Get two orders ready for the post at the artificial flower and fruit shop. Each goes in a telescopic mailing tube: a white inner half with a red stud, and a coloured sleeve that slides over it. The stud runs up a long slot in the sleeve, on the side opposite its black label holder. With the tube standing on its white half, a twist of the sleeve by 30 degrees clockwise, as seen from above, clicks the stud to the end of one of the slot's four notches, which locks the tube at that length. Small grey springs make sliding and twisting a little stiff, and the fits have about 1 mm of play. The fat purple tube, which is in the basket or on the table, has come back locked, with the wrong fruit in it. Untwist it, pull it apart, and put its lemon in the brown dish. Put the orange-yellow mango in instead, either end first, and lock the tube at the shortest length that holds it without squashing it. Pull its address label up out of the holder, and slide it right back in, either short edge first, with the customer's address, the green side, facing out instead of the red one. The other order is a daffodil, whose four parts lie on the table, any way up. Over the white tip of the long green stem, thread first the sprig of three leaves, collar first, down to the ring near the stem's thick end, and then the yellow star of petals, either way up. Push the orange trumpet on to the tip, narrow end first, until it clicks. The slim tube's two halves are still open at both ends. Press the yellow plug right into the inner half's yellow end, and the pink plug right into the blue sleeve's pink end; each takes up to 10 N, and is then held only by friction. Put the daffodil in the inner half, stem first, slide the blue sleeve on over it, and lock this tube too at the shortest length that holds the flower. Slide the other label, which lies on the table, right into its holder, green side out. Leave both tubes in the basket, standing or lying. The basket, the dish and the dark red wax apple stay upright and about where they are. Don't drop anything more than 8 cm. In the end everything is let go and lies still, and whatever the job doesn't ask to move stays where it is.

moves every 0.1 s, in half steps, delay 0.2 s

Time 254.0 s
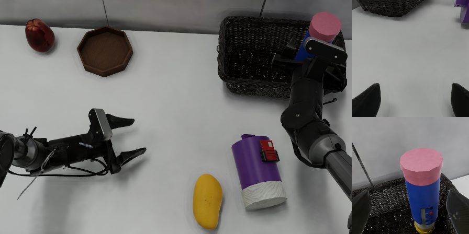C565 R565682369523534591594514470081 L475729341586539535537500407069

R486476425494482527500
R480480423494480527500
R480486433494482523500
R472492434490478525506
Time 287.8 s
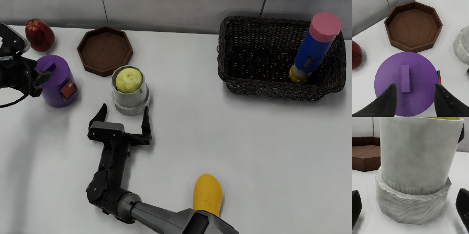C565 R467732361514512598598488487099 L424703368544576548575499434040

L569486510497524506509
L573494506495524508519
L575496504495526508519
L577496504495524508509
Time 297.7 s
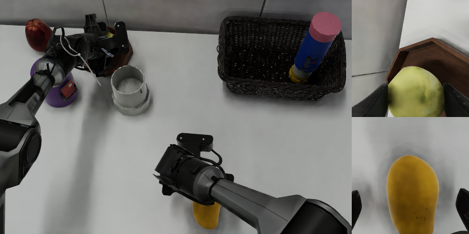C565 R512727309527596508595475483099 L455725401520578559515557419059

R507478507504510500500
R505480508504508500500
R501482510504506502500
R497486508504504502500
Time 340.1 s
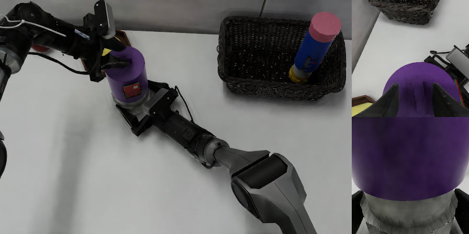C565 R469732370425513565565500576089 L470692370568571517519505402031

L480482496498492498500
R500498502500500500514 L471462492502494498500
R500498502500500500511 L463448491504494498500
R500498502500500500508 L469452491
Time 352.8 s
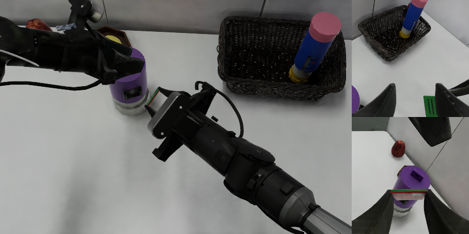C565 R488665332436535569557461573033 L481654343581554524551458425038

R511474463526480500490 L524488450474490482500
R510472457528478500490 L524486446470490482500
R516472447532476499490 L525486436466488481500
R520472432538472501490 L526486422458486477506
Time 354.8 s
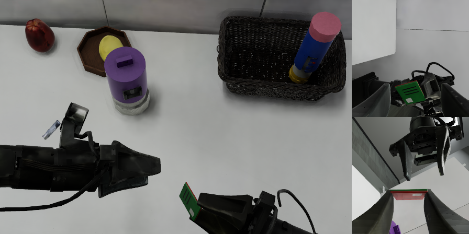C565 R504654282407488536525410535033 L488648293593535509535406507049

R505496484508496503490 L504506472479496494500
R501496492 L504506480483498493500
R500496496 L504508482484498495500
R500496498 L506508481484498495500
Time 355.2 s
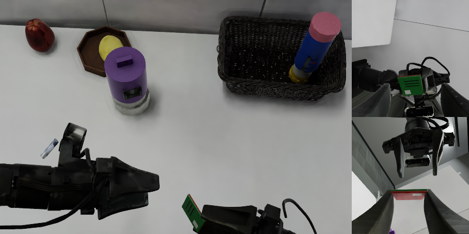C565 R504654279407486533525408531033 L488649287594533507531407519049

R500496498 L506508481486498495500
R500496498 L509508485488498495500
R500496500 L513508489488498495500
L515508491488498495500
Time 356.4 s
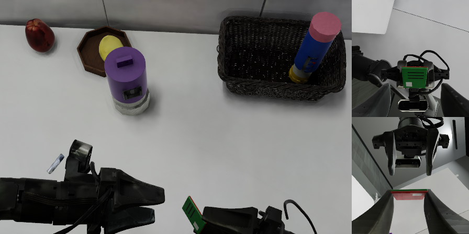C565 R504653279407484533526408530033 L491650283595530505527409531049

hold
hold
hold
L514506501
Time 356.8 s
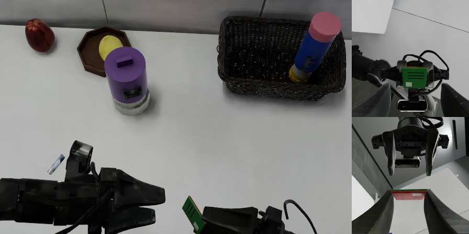C565 R504653279407484533526408530033 L491650283596529505526409531049

L528508502502500498500
L538512501
L536512503
L530510502502498500500
L524508500
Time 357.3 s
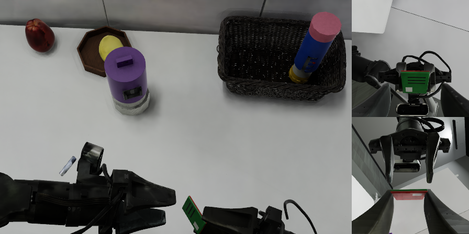C565 R504653279407484533526408530033 L496652283596528504526408531049

L520506500
L518506501
L514504501
L514504501
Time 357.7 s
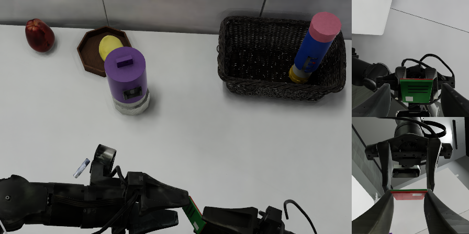C565 R504653279407484533526408530033 L499653283596529505526408531049

L516504499
L514502499
L508500499
L504498500
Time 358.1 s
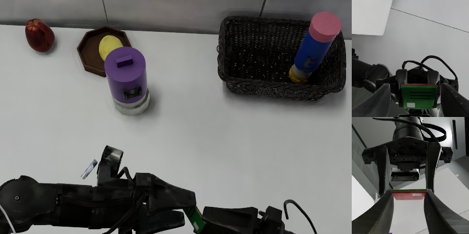C565 R504653279407484533526408530033 L502655283596529505526408531049

L502496500
hold
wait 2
L502496500502502500476
L502496500502500500476
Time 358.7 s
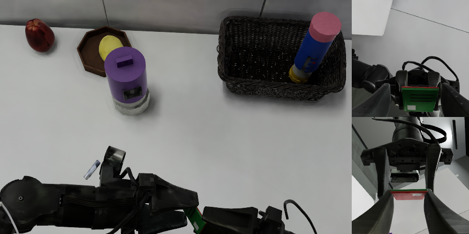C565 R504653279407484533526408530033 L502655283596529505526408531049

L500496498502500500488
L500500498500500500493
L500500498500500500493
L500500498500502500493
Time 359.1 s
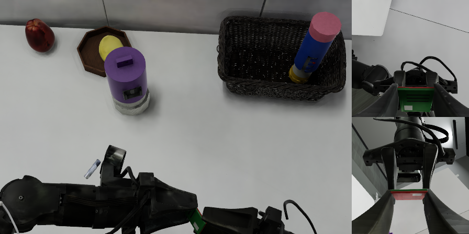C565 R504653279407484532526408530033 L502654283596528506526408530033

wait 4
R500498500498500502517
R500498500500500502518
R500498500500500500511
hold
hold
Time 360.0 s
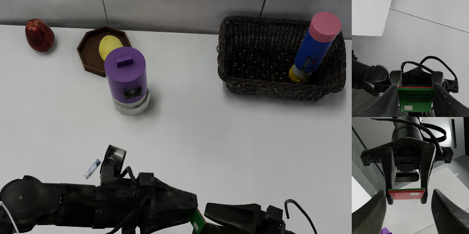C565 R505653279407483533527409530049 L502654283596528506526408530033

hold
R498504498
R514502495502500500500
R532500493502502502500
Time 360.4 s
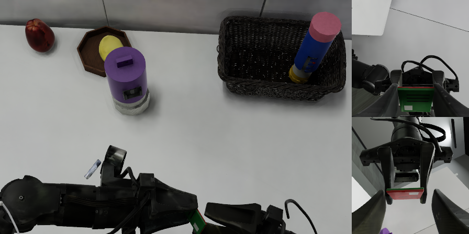C565 R505653279407483533527409530049 L502654283596529505526408530033

R543506486500504500500 L506508524506490501490
R546514476 L510514549510484505490
R534520475496502496500 L512522575515474507490
R522522478496500494500 L513524587517470509490
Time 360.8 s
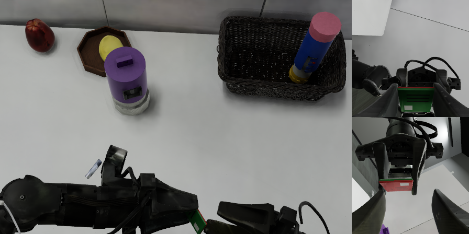C565 R511652279408482536529408528049 L503655285595530507526408529033

R515522485494500495500 L509526588519470508490
R507518491 L507526588519470510490
R503514492 L503528588519470512490
R502512496 L501526580517472513490
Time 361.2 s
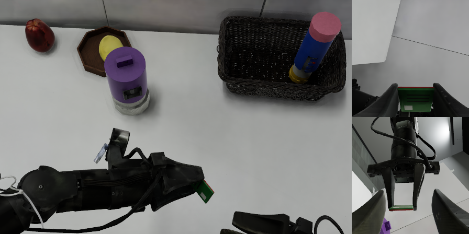C565 R514653276408484536527408528049 L505660298591533524528407524033

R502510496 L497528581519470514490
R500510496 L493530581521470516490
R500510496 L492526571519474514490
R500508498 L488528571517474517490
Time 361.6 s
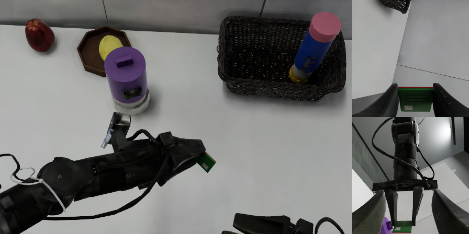C565 R514654276408485536527408529049 L505666311583538541533407519033

R500504500 L484530574520472520490
L485526561517476517490
L479528564520474520490
L475530566522474524490
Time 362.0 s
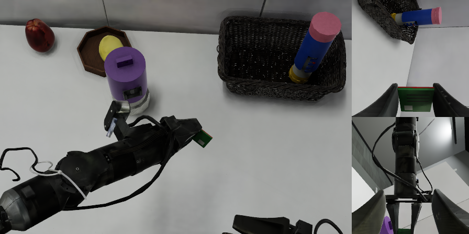C565 R514654275408485536527408530049 L503672323572541555539409516033

L480522554518480521490
L474524554520478524490
L469528561522474528490
L474520546516478521490
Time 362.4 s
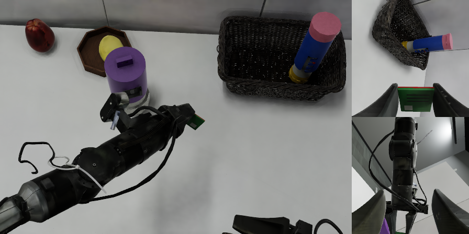C565 R514654275408485536527408530049 L500677332561544566548413513033

L468522545516478523490
L462522549518476529490
L454528554521472534490
L448530554521470536490
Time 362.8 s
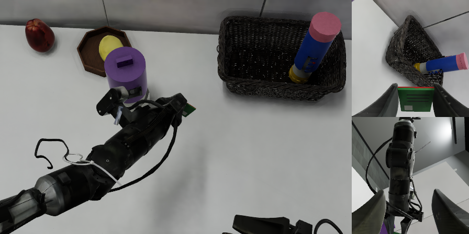C565 R514654275408485536527408530049 L495682340546545577559420512033

L446526549519470539490
L445522545519470539490
L445520539519472541490
L445518533519472541490
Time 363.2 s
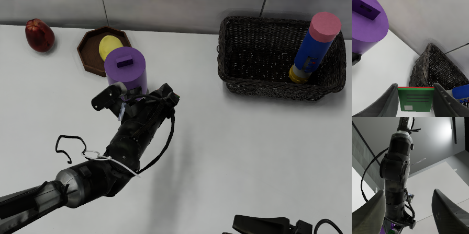C565 R514654275408485536527408530049 L487688349523545586573433515033

L459506519514482529490
L463502515512482527490
L467502513512484525490
L469502511510484523490
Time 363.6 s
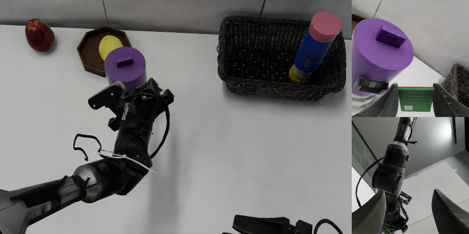C565 R514654275408485536527408530049 L480692353506541591582446519033

L471500508510486521490
L474498506510488521490
L476498504510488519490
L478496504508488519490
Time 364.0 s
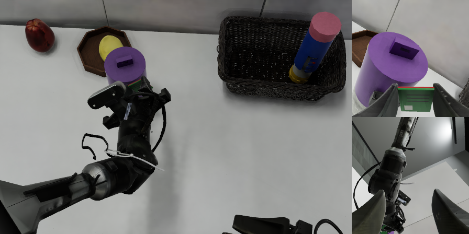C565 R514654275408485536527408530049 L476693356494538592587456523033

L480496502507490517490
L486494501507492513490
L488496499505492514490
L490498499505492514490
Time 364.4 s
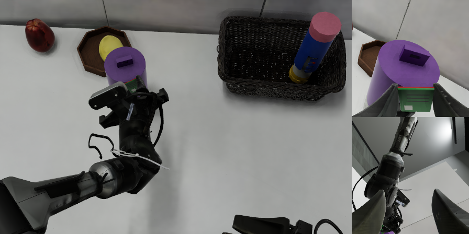C565 R514654275408485536527408530049 L473695356487535593590464526033

L492496499505494512490
L494494497505496508490
L496490496
L496490496
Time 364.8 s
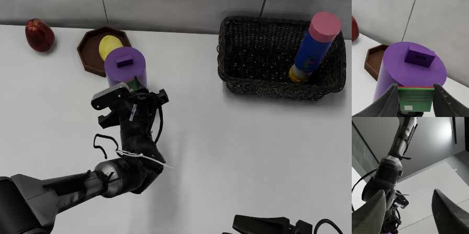C565 R514654275408485536527408530049 L472696357483534593591469528033

L496490496
L496490496
L498492496
L498494498
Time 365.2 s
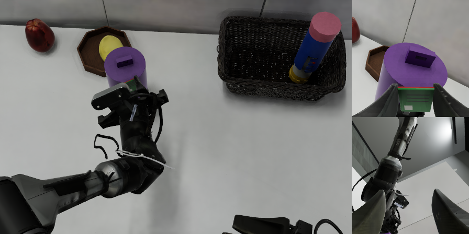C565 R514654275408485536527408530049 L472695357482533593591470528033

L500496498
hold
hold
L500500502498500500490
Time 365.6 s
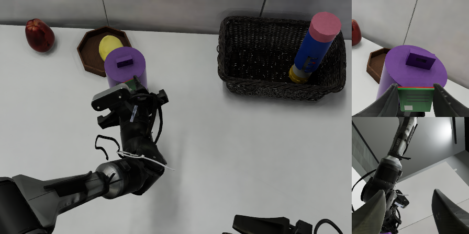C565 R514654275408485536527408530049 L472695356482532593591470528033

L500504504494498500490
L502506506492498501490
L504508506492498501490
L504518506494500500490
L502526506
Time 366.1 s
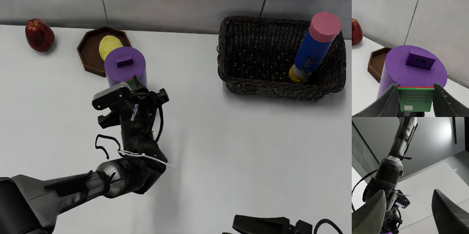C565 R514654275408485536527408530049 L472694357480534592591471530033

L502524504
L502516504
L499512508
L495510512
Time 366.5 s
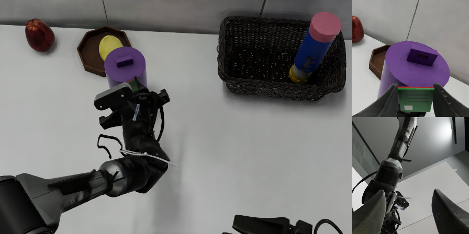C565 R514654275408485536527408530049 L472696357479535592591472531033

L491510509496502502490
L488510505496502504490
L492510503495502506490
L496510502495504508490
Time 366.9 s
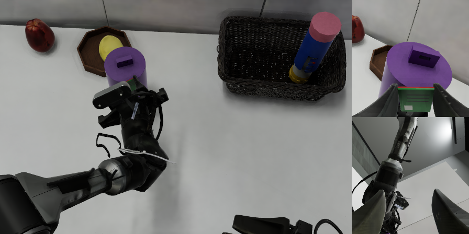C565 R514654275408485536527408530049 L470697358479535591591472532033

L498508502495504510490
L498508502495502508490
L500508504495500508490
L500508504495500508490
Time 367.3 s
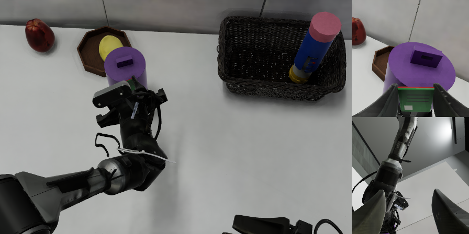C565 R514654275408485536527408530049 L470697357479535591592477531033

L500506504495500508490
L500506502497500510490
L500506504497498510490
L500504504497498510490
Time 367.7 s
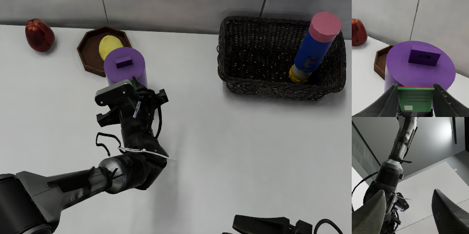C565 R514654275408485536527408530049 L471697358478536590593481531033

L500504504495498510490
L500506502495498510490
L500506502497500510490
L500508502497500510490
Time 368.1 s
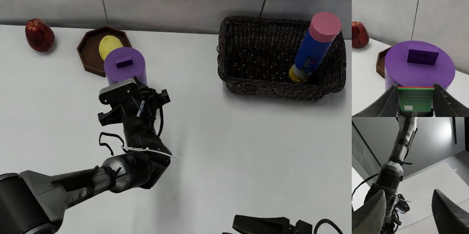C565 R514654275408485536527408530049 L471697358476537590594486531033

L500510502497498510490
L502510504495498510490
L502512504495498510490
L500512502495500508490
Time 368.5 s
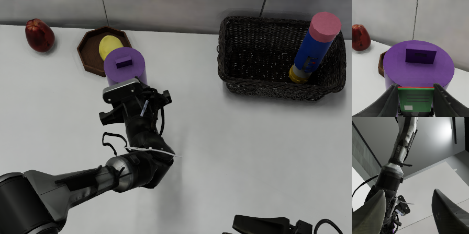C565 R514654275408485536527408530049 L472697358474536589594491531033

L500514502495500508490
L500514502495498510490
L502518502495498510490
L500524502495498508490
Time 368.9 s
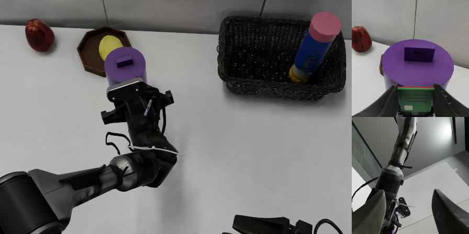C565 R514654275408485536527408530049 L472698358473536589595495531033

L498522502497498506490
L498524502496498504490
L500530502494498504490
L500536502494500504490
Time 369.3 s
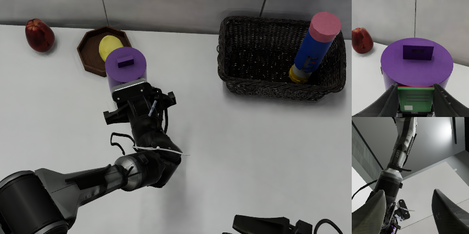C565 R514654275408485536527408530049 L473699358471536589595498532033

L500534502494500504490
L498532502494500504490
L498530502494500502490
L498530502492500503490
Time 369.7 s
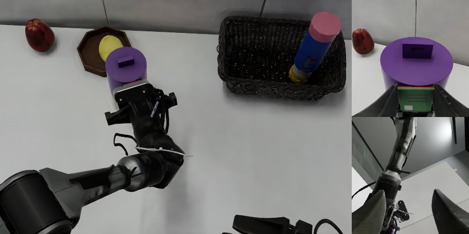C565 R514654275408485536527408530049 L473699358470535589595499532033

L498530502492502503490
L498530502494502502490
L498528502494502500490
L500524500494502500490
L500522500494502500490
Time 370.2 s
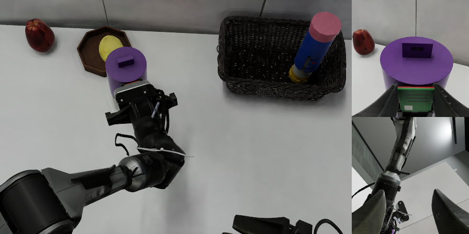C565 R514654275408485536527408530049 L473700358470534589595500532033

L498522500494502500490
L498520500494500500490
L500520500494500500490
L500520500494502500490
L500520500
L500520498
L500520498
L498520498494502500490
L498520498494502500490
L498520498494502500490
L498520498494502500490
L500526496492502501490
L500530494490502499490
L500532494490502499490
L501536494490502499490
L503542490488502499490
L503542490486502499490
L503542492488502499490
L503540492488502499490
L503540490488502497490
L501542492488502499490
L501540492488502499490
L503540492488502499490
L503542492488502499490
L503540492488502499490
L501540492488502499490
L503540492488502499490
L501540492488502499490
L501540492488502499490
L503540492488502499490
L501540492488502499490
L501540492488502499490
L500500500500500500490
hold
L500504500
L500504498
L500502498498500500490
L500498498496498502490
L500496500494498504490
L500494500494498504490
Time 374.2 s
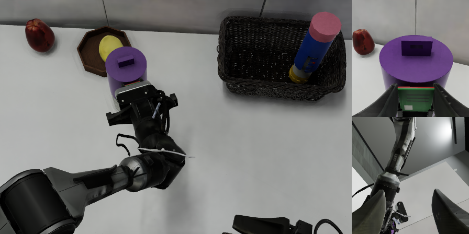C565 R514654275408485536527408530049 L473700358469534589595501532033

L500492498494498504490
L498490496495498506490
L498492496496498504490
L498492496
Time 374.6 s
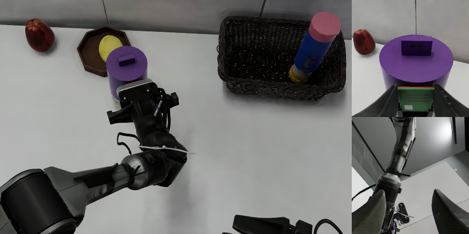C565 R514654275408485536527408530049 L474700359468536588594504533033

L498492496
L498494496
L498494496
L498494498
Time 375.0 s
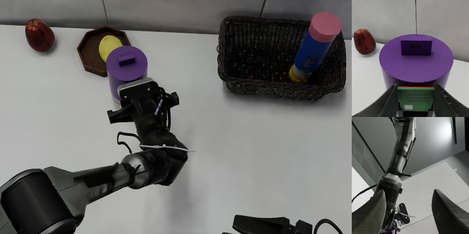C565 R514654275408485536527408530049 L474700359468536587594505533033

L498492498
L498494500
L498494500
L500494500
